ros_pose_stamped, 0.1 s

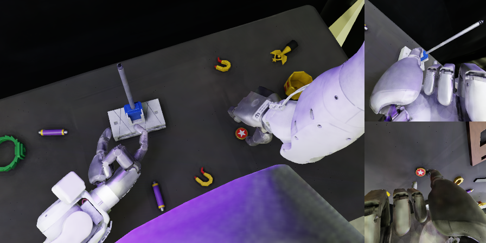R 397 -222 39, 1 0 -100, -100 1 -1, 41, tips -33 -70 202, -28 -118 200, -14 -76 99, 6 -79 90, 22 -88 79. L 468 58 125, 96 -27 12, -28 -96 9, 50, tips -50 67 198, -46 127 199, -18 73 100, 1 74 93, 22 80 85. Camera 187 29 789, 35 -14 -93, -37 -93 0
right_pose: {position: {x: 0.3974, y: -0.2216, z: 0.0390}, orientation: {x: -0.704, y: 0.711, z: -0.003, w: 0.001}}
right_gripper: {position: 0.0411}
right_thumb: {thumb_x: -0.0327, thumb_y: -0.0703, thumb_z: 0.2024}
right_index: {index_x: -0.0280, index_y: -0.1185, index_z: 0.1996}
right_middle: {middle_x: -0.0136, middle_y: -0.0763, middle_z: 0.0995}
right_ring: {ring_x: 0.0059, ring_y: -0.0790, ring_z: 0.0902}
right_little: {little_x: 0.0222, little_y: -0.0878, little_z: 0.0792}
left_pose: {position: {x: 0.4677, y: 0.0583, z: 0.1252}, orientation: {x: 0.661, y: -0.059, z: 0.736, w: 0.135}}
left_gripper: {position: 0.0502}
left_thumb: {thumb_x: -0.0498, thumb_y: 0.0674, thumb_z: 0.1983}
left_index: {index_x: -0.0460, index_y: 0.1266, index_z: 0.1990}
left_middle: {middle_x: -0.0183, middle_y: 0.0733, middle_z: 0.0999}
left_ring: {ring_x: 0.0010, ring_y: 0.0742, ring_z: 0.0931}
left_little: {little_x: 0.0216, little_y: 0.0803, little_z: 0.0853}

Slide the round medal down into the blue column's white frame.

right_pose: {position: {x: 0.3972, y: -0.2218, z: 0.0330}, orientation: {x: -0.704, y: 0.710, z: -0.003, w: 0.002}}
right_gripper: {position: 0.0434}
right_thumb: {thumb_x: -0.0325, thumb_y: -0.0707, thumb_z: 0.2023}
right_index: {index_x: -0.0278, index_y: -0.1180, index_z: 0.1995}
left_pose: {position: {x: 0.4677, y: 0.0583, z: 0.1252}, orientation: {x: 0.661, y: -0.059, z: 0.736, w: 0.134}}
left_gripper: {position: 0.0522}
left_thumb: {thumb_x: -0.0498, thumb_y: 0.0678, thumb_z: 0.1982}
left_ring: {ring_x: 0.0011, ring_y: 0.0741, ring_z: 0.0931}
